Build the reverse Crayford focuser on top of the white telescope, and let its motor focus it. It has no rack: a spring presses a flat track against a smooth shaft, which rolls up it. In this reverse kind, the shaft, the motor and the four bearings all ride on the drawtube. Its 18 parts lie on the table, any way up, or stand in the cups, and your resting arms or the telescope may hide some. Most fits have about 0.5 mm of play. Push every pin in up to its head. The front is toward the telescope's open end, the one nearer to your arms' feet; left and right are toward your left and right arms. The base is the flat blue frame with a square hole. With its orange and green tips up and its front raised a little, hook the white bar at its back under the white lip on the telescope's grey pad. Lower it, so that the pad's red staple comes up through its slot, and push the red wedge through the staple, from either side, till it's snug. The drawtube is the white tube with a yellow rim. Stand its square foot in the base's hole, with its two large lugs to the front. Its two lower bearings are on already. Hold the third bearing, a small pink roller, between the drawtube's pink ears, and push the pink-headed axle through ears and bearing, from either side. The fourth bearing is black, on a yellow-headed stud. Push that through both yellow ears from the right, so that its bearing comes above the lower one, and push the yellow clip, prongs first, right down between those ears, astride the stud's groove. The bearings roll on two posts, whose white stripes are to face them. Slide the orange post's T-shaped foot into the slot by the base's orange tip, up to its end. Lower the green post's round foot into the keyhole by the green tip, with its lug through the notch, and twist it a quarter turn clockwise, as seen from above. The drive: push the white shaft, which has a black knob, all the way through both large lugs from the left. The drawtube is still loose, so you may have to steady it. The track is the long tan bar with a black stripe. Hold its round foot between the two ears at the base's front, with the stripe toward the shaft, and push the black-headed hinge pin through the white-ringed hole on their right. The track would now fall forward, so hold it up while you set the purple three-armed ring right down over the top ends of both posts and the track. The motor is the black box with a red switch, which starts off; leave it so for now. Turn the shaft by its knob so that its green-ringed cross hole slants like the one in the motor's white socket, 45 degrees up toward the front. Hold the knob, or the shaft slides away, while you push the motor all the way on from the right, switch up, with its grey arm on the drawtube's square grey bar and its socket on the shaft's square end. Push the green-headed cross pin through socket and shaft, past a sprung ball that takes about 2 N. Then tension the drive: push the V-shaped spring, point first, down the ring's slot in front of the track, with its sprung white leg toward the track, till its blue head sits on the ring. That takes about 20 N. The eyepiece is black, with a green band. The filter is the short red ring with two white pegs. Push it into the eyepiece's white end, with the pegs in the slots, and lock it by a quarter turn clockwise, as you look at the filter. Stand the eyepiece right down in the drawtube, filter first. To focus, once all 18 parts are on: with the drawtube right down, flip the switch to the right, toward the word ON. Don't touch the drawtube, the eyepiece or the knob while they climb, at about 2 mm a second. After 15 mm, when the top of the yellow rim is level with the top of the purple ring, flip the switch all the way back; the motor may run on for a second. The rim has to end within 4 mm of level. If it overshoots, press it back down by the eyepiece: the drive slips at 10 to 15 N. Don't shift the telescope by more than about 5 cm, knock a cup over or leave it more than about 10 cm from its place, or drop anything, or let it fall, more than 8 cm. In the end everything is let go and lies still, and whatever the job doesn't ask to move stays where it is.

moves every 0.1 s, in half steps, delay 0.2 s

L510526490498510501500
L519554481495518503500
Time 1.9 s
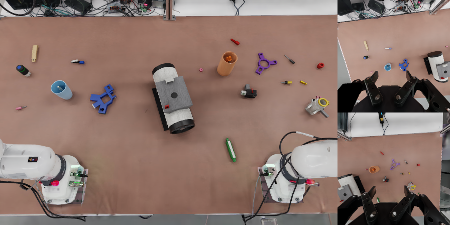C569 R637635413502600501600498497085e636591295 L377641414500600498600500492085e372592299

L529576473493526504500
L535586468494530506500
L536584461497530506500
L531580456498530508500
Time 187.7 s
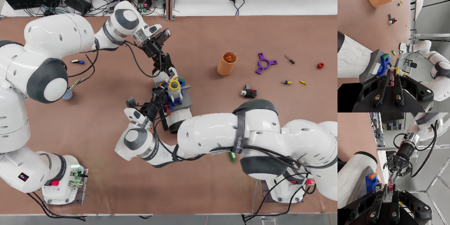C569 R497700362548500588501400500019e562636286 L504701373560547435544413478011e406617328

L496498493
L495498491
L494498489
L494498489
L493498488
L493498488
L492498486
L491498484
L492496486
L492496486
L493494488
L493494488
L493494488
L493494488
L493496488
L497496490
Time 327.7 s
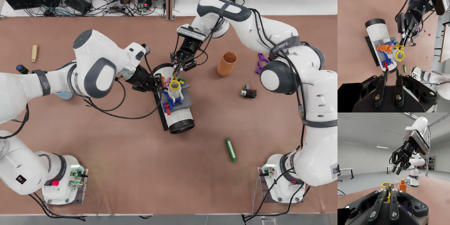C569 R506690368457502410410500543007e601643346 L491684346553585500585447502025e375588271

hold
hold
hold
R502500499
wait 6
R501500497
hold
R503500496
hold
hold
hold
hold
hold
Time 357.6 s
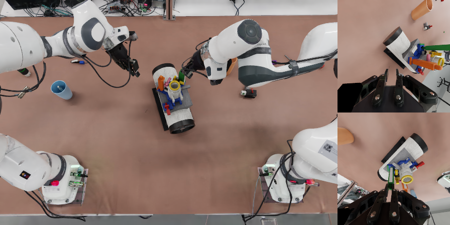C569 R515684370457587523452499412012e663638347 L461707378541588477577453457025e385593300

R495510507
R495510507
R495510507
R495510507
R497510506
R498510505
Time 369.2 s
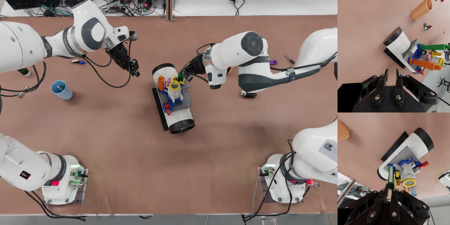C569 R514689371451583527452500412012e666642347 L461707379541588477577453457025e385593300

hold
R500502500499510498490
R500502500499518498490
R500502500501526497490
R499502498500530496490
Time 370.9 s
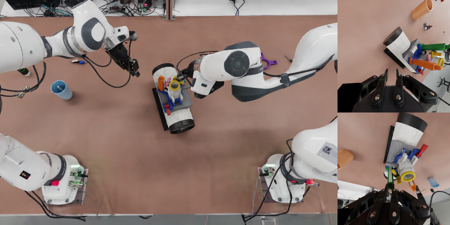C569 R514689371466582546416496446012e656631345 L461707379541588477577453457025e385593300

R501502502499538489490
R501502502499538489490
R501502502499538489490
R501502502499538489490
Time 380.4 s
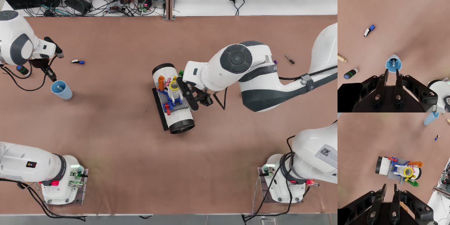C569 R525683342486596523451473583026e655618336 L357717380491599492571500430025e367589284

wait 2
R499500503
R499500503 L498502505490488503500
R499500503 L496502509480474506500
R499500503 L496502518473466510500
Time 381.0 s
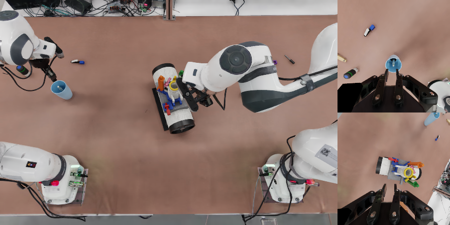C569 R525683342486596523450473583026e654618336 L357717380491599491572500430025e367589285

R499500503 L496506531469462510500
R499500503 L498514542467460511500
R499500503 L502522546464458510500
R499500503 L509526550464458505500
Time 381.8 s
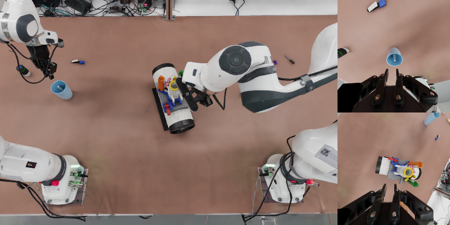C569 R525683342486596524451472582026e654617336 L354715381488591461592496462025e371594304

L506540537467454502500
L508548532467456502500
L510552527470460500500
L512550523477468499500
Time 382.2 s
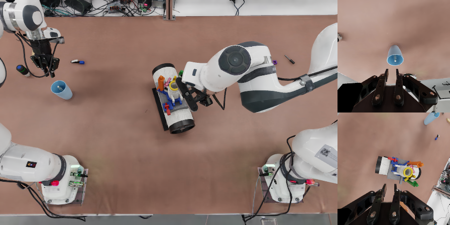C569 R525683343487596524451472582026e654617336 L353717383492583445599498484025e373601319

L514546522482472496500
L517542518484476495500
L517538516486478494500
L517538514487478493500
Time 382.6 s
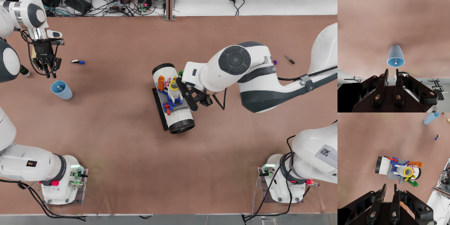C569 R525683343487596524451472582026e654617336 L353721384498576435600502499025e373608329

L517540514487478493500
L515534515491482491500
L516530517494488489500
L516526517497492490500
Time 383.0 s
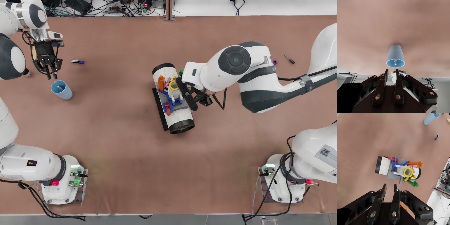C569 R525683343487596524451472582026e654617336 L353724383502571430600505508025e373613333

L517522516499492489500
L519522515499492489500
L519522515499494489500
L514520513498496492500
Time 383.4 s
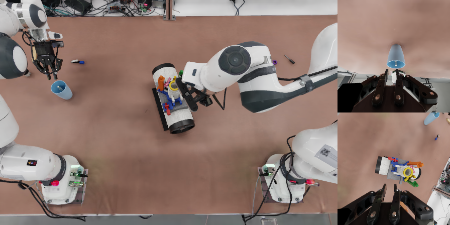C569 R525683343486596524451472582026e654617336 L353724384503571430599505509025e373614335

L507516510499498494500
L506510506
L502504504
hold
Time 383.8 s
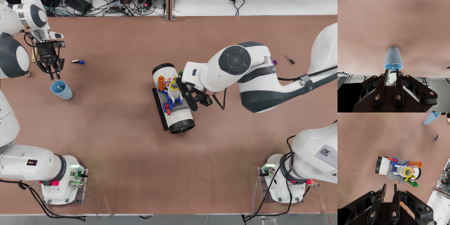C569 R525683343486596524451472582026e654617336 L355727385507570429599502512025e372616337

L502494499
L501494497
L503496496
L502496495
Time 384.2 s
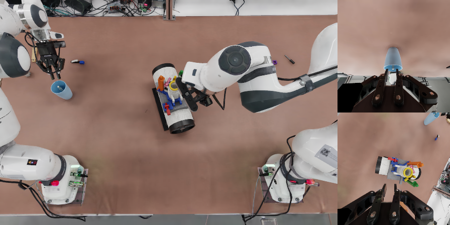C569 R525683343486596524451472582026e654617336 L355728386508570429599501512025e372617338

L500496496
L500496496
L500496496
L500496496
L500502484500498500495
L503510471502498499495
L503520462502498499494
L503526462
L504522473
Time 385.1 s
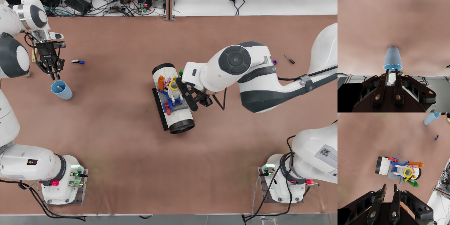C569 R525683342486596524451473583026e654617336 L355728384508570429599500512020e372617337

L504522478
L503520485
L502520487
L502522487
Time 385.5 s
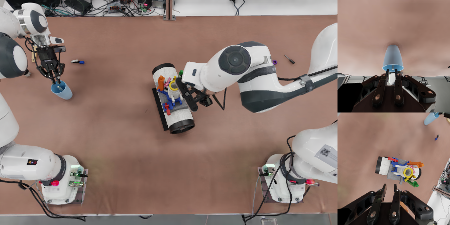C569 R525683342486596524451473583026e654617336 L355731380509570429599500513019e372615336

L502522487
L502518490
L502518492
L502516492
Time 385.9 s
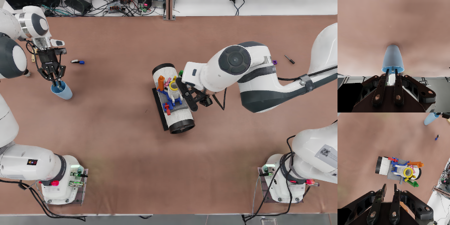C569 R525683342486596524451473583026e654617336 L355733378509570429599500513019e372615335

L502514495
L503510496
L502508499
L502506499
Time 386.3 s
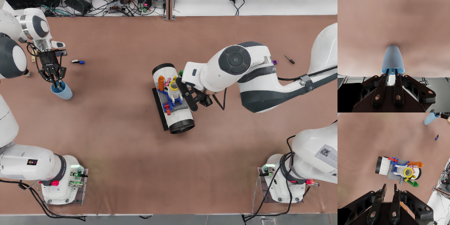C569 R525683342486596524451473583026e654617336 L355734377509570429599500513019e372614335

L502506499
L502506499
hold
hold
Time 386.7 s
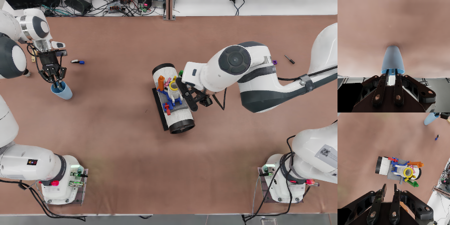C569 R525683342486596524451473583026e654617336 L355735377509570430599500513019e372614335

hold
hold
hold
hold
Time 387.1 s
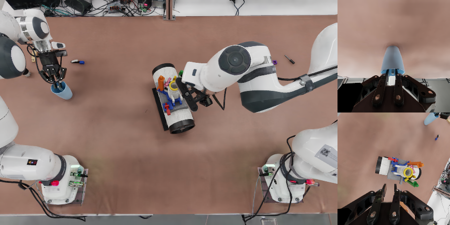C569 R525683342486596524451473583026e654617336 L356735377509571430599500512019e372614334

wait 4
L497500499
L499502498
hold
L501502497500500500481
L501502497500500500481
L502502499500500500482
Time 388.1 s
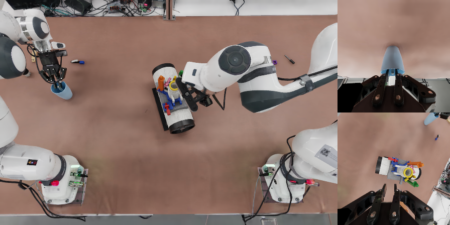C569 R525683342486596524451473583026e654617336 L356735377509571430599500513018e372614334

L502500499500500500492
L502500499500500500492
L500500500500500500492
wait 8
L500490500
L500482500
L500462500
L500442500
L501426497
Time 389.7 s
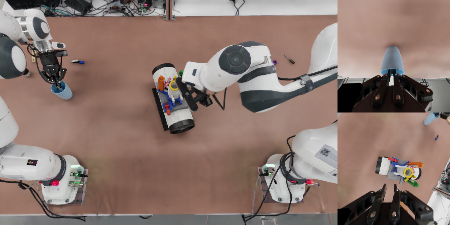C569 R525683342486596524451473583026e654617336 L356735377509571430599500512008e372613334

L500414496
L497412495
L495412496
L493414495
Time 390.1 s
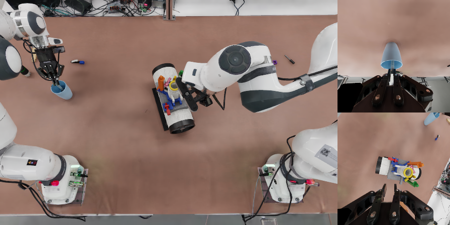C569 R525683342486596524451473583026e654617336 L357725377511572431599498513008e372609330

L489416497497502506492
L487416498497504506492
L486416499497504506492
L485418501502512499492
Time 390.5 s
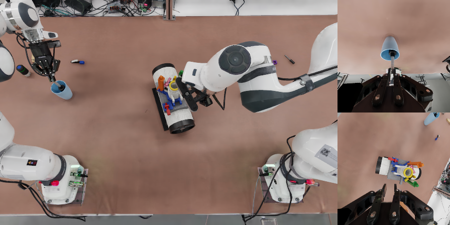C569 R525683342486596524451473583026e654617336 L358715377513572432599496514008e371605325

L484420504506522494492
L488426507512532484492
L490430507516538480492
L496436509519542476492
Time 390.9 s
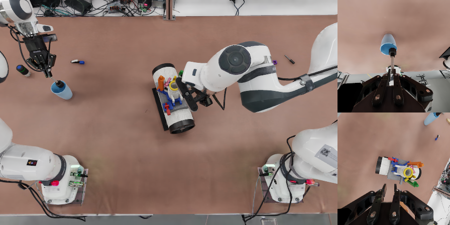C569 R525683342486596524451473583026e654617336 L358706378513574434599492510008e371602321

L499444507518542474492
L505454509520542473492
L508464511522542473492
L514476517523542472492
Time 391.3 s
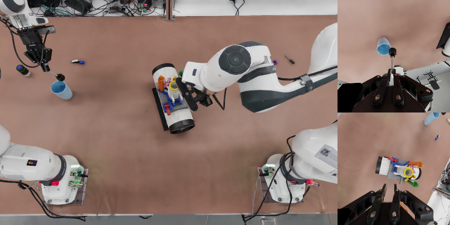C569 R525683342486596524451473583026e654617336 L360698380514579440597477492008e370599316

L520482521523540472492
L528488526524538469492
L533492528523538467492
L535498531523538467492
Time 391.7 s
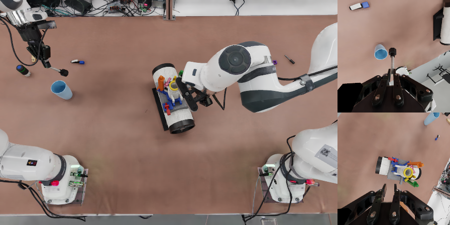C569 R525683342486596524451473583026e654617336 L364695384514584447587464466008e370597311

L538502532523536467492
L539506534523536467492
L541510535523536467492
L541516535524538464492
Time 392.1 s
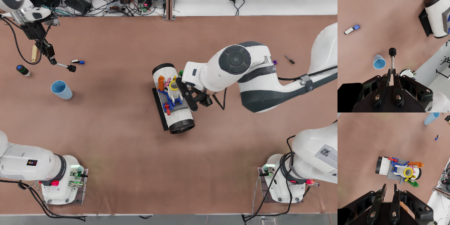C569 R525683342486596524451473583026e654617336 L369696388519587454574457449008e371596310

L542522536524538464492
L541530539523538467492
L541536542523538467492
L542544544523538467492
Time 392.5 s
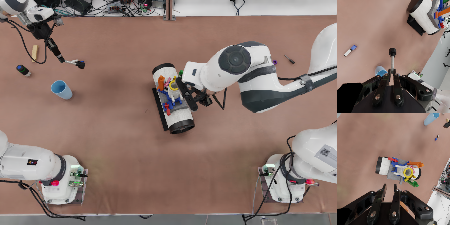C569 R525683342486596524451473583026e654617336 L377699393526588460555453431008e371596310

L542552545521538466492
L541560546521538466492
L539564547521538466492
L539570547521538466492
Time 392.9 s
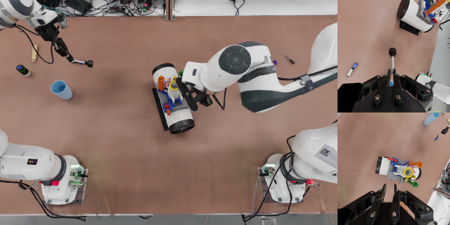C569 R525683342486596524451473583026e654617336 L384705398534588466533455417008e371597313

L539572547522538465492
L538574545522538465492
L535576545522538465492
L533580544522538465492
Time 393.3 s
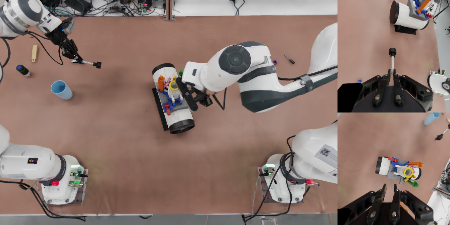C569 R525683342486596524451473583026e654617336 L390715403543585469510461408008e371601319

L531582545521538464492
L529586546521540464492
L527590547523540463492
L524588544521536464492
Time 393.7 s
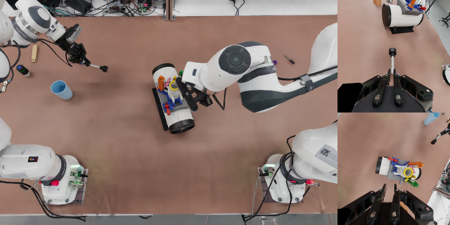C569 R525683342486596524451473583026e654617336 L395726406550581470487472405008e370606326

L519580540519532467492
L516568534516528471492
L513542532511518478492
L512532530510514481492
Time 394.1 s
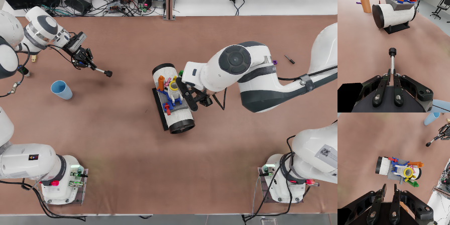C569 R525683342486596524451473583026e654617336 L398739408557576468467485407008e368614334

L511526528511514483492
L509524525509514484492
L509524525508512485492
L508524523508510485492
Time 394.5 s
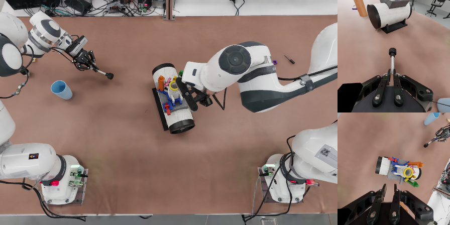C569 R525683342486596524451473583026e654617336 L399745409559573467459493409008e366619339

L508524523508510485492
L508524523506508486492
L508522523506508486492
L510518522506506486492
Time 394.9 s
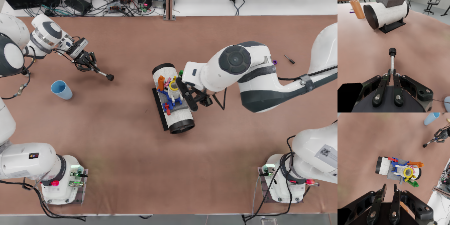C569 R525683342486596524451473583026e654617336 L399748409560572466455496411008e365621340

L510512522505506488492
L507506521503504489492
L507502521502502492492
L507500521502502492492
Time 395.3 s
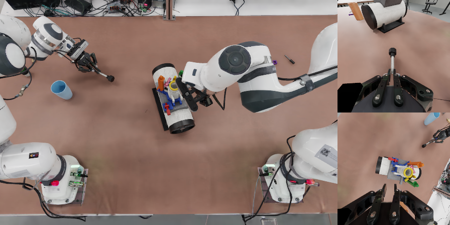C569 R525683342486596524451473583026e654617336 L399751410561571466453499412008e365623342

L506500520502502492492
L506502515501502493492
L503504510
hold
